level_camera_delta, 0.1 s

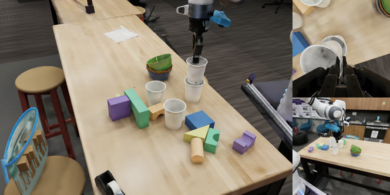R 192 487 922, 1 99 -12, 7 12 99, 7. Camera 653, 0 59 81, 100 0 0

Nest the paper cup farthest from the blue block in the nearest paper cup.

R499512501500500498493
